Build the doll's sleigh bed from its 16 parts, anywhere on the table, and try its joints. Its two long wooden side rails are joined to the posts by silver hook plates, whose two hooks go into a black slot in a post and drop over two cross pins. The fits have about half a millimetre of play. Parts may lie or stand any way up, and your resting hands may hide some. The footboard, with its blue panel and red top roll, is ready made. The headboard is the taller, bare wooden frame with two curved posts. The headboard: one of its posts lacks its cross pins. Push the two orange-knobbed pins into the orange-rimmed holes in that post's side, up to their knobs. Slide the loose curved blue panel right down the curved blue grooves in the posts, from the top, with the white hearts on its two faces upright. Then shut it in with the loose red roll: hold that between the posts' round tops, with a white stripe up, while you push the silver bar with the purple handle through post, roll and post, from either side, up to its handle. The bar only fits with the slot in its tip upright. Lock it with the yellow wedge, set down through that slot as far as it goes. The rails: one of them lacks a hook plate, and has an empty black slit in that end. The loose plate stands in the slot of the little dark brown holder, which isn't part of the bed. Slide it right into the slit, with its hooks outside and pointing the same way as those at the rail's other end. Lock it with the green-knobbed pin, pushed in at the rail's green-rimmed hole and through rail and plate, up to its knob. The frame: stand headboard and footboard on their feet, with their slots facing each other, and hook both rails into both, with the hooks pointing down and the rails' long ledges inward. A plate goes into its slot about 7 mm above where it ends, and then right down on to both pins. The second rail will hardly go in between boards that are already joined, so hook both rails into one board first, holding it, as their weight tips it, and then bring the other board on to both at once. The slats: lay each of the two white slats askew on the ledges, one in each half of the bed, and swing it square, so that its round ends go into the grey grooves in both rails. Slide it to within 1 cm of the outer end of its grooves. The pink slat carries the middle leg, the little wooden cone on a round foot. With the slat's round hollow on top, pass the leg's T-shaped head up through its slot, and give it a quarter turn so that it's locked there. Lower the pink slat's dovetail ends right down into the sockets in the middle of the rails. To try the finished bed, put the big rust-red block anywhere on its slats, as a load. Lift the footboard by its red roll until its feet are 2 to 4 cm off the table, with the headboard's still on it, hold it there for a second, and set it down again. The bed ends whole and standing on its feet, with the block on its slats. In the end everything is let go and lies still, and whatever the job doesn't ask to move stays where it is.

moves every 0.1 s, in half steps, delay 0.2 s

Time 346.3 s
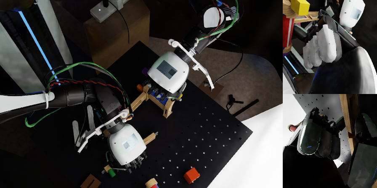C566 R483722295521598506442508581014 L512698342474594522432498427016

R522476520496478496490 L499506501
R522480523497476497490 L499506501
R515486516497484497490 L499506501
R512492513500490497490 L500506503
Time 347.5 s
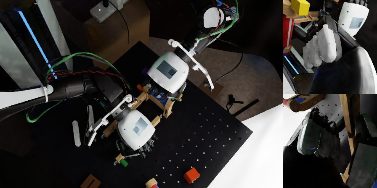C566 R490716302521597509428509569014 L512698342474594522432498427016

R506496503 L499506501
R503496500 L499506501
L500506503
L500506503
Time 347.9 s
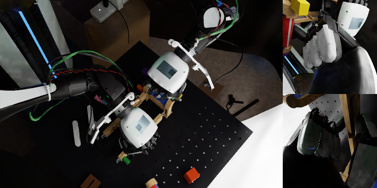C566 R492715303521597509428509569013 L512698342474594522432498427016

L499506501
L499506501
L500506503
L500506503
L500506503
L499506501
L500506503
L500506503
R504502504503498503490 L500506503
R508502509 L500506503
R511500509504498502490 L500506503
R507500507 L500506503
R503500503 L500506503
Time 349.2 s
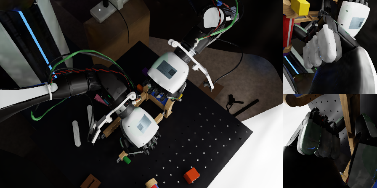C566 R492715304520598510428508569013 L512698342474594522432498427016

L500506503
L500506503
L500506503
L500506503
L500506503
L500506503
L500506503
L500506503
L500506503
L500506503
L500506503
R501502499 L500506503
L500506503
L500506503
L500506503
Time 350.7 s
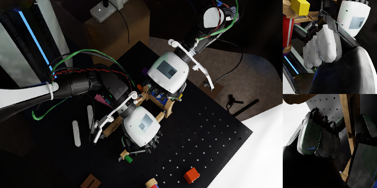C566 R493715304520597511427507568013 L512698342474594522432498427016

L500506503
L500506503
L500506503
L500506503
L500506503
L500506503
L500506503
L500506503
L500506503
L500506503
L500506503
R503500503 L500506503
R506500506 L500506503
R507498507 L500506503
R508496509 L500506503
R508496509 L500506503
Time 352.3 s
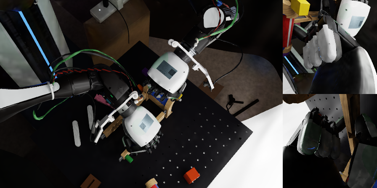C566 R494715305519597511427507568013 L512698342474594522432498427016

R508498509 L500506503
R507498507 L500506503
R507498507 L500506503
R507498507 L500506503
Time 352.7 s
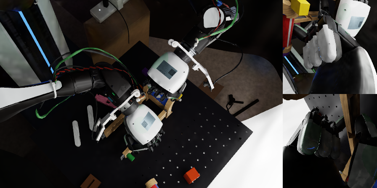C566 R495715306519598511427507568013 L512698342474594522432498427016

R507498507 L500506503
R506498506 L500506503
R506496506 L500506503
R506496506 L500506503
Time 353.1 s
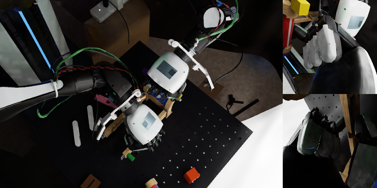C566 R495715306519598510428507569013 L512698342474594522432498427016

R506498506 L500506503
R506498506 L500506503
R504498504 L500506503
R504498504 L500506503
R504498502 L500506503
R503498503 L500506503
R503498503 L500506503
L500506503
R503496500 L499506501
R501494499 L500506503
R504496502 L500506503
R506498503 L499506501
R506500506 L499506501
R506502506 L499506501
R506502506 L499506501
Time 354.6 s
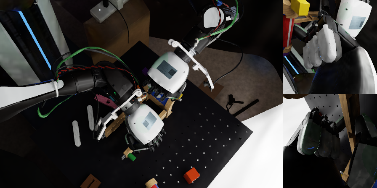C566 R495715306519598510428507569013 L512698342474594522432498427016

R504500507 L499506501
R504500507 L499506501
R504500507 L499506501
R504500507 L499504501
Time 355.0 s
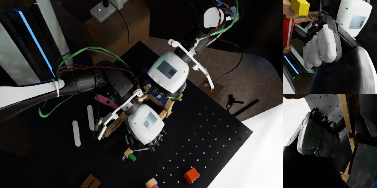C566 R496715306519598510428507569013 L512698342474594522432498426016

R503500506 L499506501
R503500506 L499506501
R503500506 L497504500
R501500504 L499504501
R501502504 L499506501
R501502504 L499506499
L499504499
L497504500
L497504500
L499504499
R494502500 L499504499
R490502498 L497504500
R490500498 L497504500
R492496497 L499504499
R497498500 L499504499
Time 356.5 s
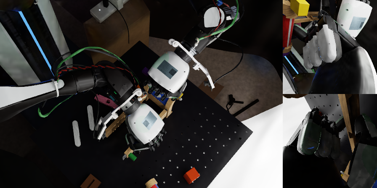C566 R496714306520597510428508569013 L512698342474594522432498426016

R500502500 L499504499
R501502501 L499504499
R503500503 L499504499
L497504500
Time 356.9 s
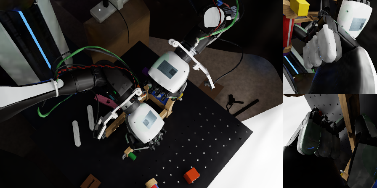C566 R496714306520597510428507569013 L512698342474594522432498426016

L497504497
L497504497
L499504499
L499504499
L496504498
L499504499
L497504497
L497504497
L499504499
L499504499
L497504497
L497504497
R497506500 L499504499
R497512500504500502491 L499504499
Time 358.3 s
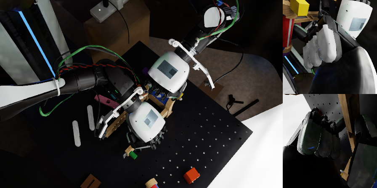C566 R496714307519598510428507569013 L512698342474594522432498426016

R497514500 L499504499
R497514500503502503491 L497504497
R497512503 L497504497
R499512501 L499504499
R499510501 L499504499
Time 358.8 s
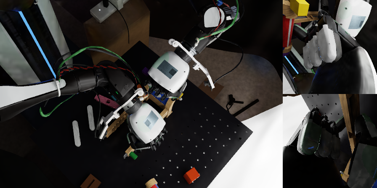C566 R496715307519597512428506569013 L512698342474594522432498426016

R499508501 L499504499
R497508503 L499504499
R497508503 L499504499
R499506501 L499506499
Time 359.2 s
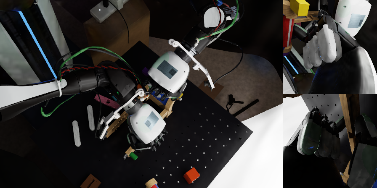C566 R496716307519598511429505570013 L512698342474594522432498426016

R499504501 L499506499
R499504501 L500504500
L500504500
L500506500
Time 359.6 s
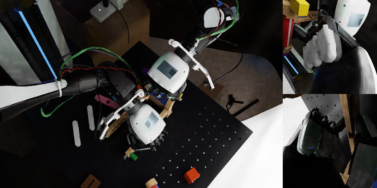C566 R496716307518598511429505570013 L512698342473594522432498426016

L500506500
L500506500
L500506500
L500506500
R499498499499502501491 L500504500
R497498497497502503491 L499506501
R496498496496504504491 L500506500
R496498496497504506491 L500506500
R496498496496504504491 L500506500
R497498494496502504491 L499506501
R497498494494502506491 L500506500
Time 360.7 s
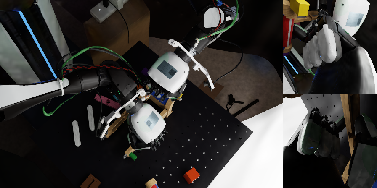C566 R496717307516598510429505570013 L512698342473594522432498426016

R497498494494502506491 L500506500
R497500497494504506491 L500506500
R497500497494504506491 L500506500
L500506500
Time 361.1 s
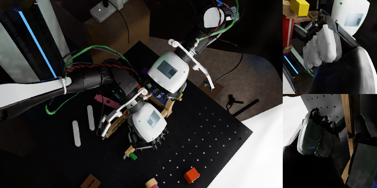C566 R496717307513599507429505570013 L512698342473594522432498426016

R497500497 L500506500
R497500497 L500506500
R497498497 L499506501
R497498497 L499506501
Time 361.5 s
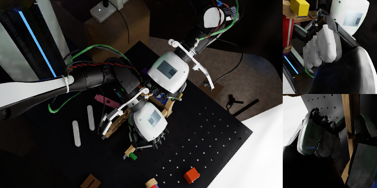C566 R496717307511599505429504570013 L512698342473594522432498426016

R497498497 L500506500
R499498496 L500506500
L500506500
L499506501
L500506500
L500506500
L500506500
L500506500
R499498499502498496491 L500506500
R499496499503496492491 L500506500
R497494497504494490491 L500506500
R497492497504494490491 L500506500
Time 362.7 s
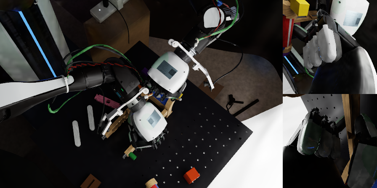C566 R496717307512599506429505570013 L512698342473594522432498426016

R497490497503496492491 L500504500
R499490496502496490491 L500504500
R500492497502496493491 L500506500
R500492497 L500506500
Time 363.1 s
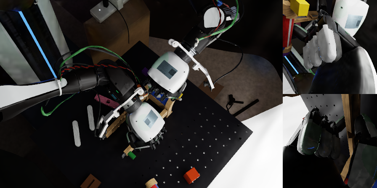C566 R496716307518598510427506569013 L512698342474594522432498427016

R502494496 L500506500
R502494496 L500504500
R502494496 L500504500
R502494496 L499504499
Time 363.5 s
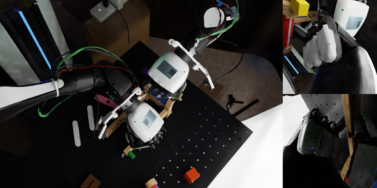C566 R496716307519598511426507567013 L512698342474594522432498427016

R502496496 L499506499
R502496496 L500506500
R500496497 L500504500
R500498497 L499504499
L500506500
L500506500
L500504500
R497504497 L496502496
R496512498503500497491 L493500493
R496514496 L493500493
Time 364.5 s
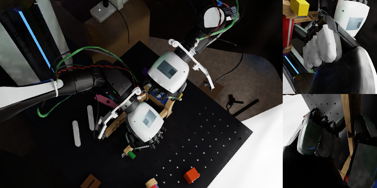C566 R496715307519597511426507567013 L512698342474594522432498427016

R496514496504500499491 L496500493
R494514497506500497491 L497500494
R494516497506500497491 L496502493
R496514496 L495500491
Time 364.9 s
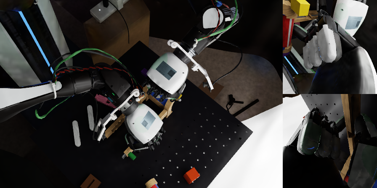C566 R496717307522597513426508567013 L511698341474594522432499427016

R496516496504502499491 L492500491
R494516494 L493500490
R496516493504502499491 L495502491
R497516497 L499502496
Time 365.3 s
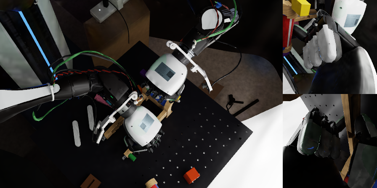C566 R495718306525596515427508568013 L510698340474594523432499427016

R499516501503500500491 L500502497
R499514501
R499514501
R497514503
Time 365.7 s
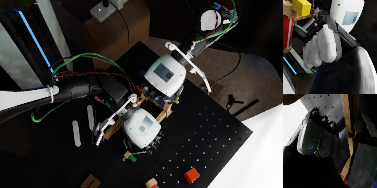C566 R495719306526595516427508568013 L510697340473594522432498427016

R500512503
R500510503
R500510503 L503504500
R500512503
R500512503
R500510503
R497510503
R497510503
R498510504
R498510504
R498510504
R497510503
R496512501
R494512500
R494512500
R493514498
R492514497
R492516497
R493516498
R493516498
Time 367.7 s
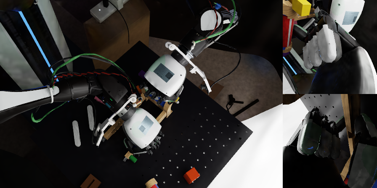C566 R496719306527595516427509568013 L510697340473594522432498427016

R494516500
R496516501
R496514501
R496514501
R496516501
R493516501
R493516501
R494516503
R494514503
R494514503
R494516500
R493516501
R494514503
R494514503
R493516501
R493516501 L504504502
R493514501 L506504503
R494514503 L508504506
R494516503 L510506507
R493516501 L508506506
R494514503 L508504506
R493514501 L504504504
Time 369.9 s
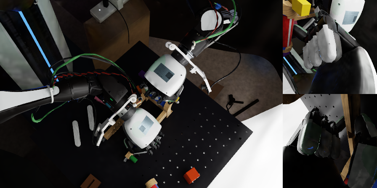C566 R496719306527595516427509568013 L510697340473594522432498427016

R493516501 L503504503
R493516501 L503502500
R493514501 L500502497
R493514501
R493516501
R493516501
R493514501
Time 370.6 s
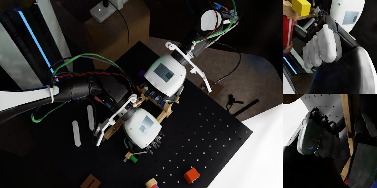C566 R496719306527595516427510568013 L510698340474594523432498427016

R493514501
R493516501
R494516503
R493514501
R493514501
R493516501
R493516501
R493516501
R493516501
R493514504
R491514505
R491516508
R490516510
R490514510
R490516510
R490516510
R490514510
R488514508
R491514508
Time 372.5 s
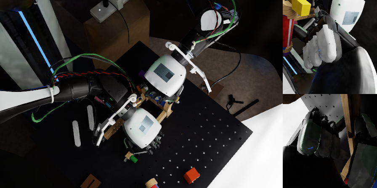C566 R496719306528595515427510568013 L510698340474594523432498427016

R491514508
R493512507
R491512505
R493512507
R493512507
R493512507
R493512507
R493512507
R493512507
R491512505
R491512505
R494508506
R497506503
R499504501
R499504501
R499504501
R499504501
R499504501
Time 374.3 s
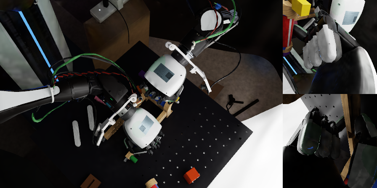C566 R496720306527595515427510568013 L510698340474594523432498427016

R499504501
R499504501
R499504501
hold
hold
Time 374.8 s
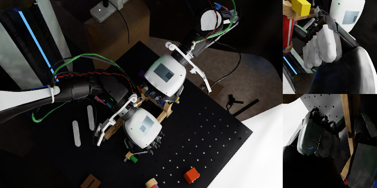C566 R496720306526595516427509568013 L510698340474594523432498427016

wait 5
R499502501501500501519
R499502501501500501519
R497502500501500501515
R500492492496500498509
R503488489496500498507
R503490489496502498506
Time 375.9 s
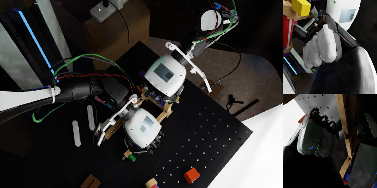C566 R496722308525595519427505568019 L510698340474594523432499427016

R502492490496502498505
R502494493496500498505
R502496496499500499505
R500498500500500500505
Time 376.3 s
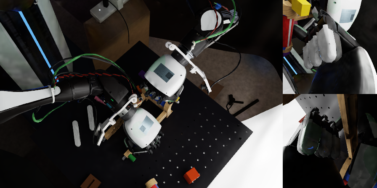C566 R496721307525595518427507568021 L510698340474594523432499427016

R500498500500500500505
R500498500500500500505
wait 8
R497484497
R493466496
R496454487499494493528
R499452479497488489528
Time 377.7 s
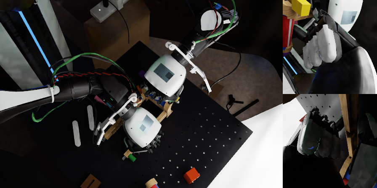C566 R495720307525595518426506567021 L510698340474594523432499427016

R495462466496478487523
R493468455496474484514
R490468443492470483509
R486468436488470484507
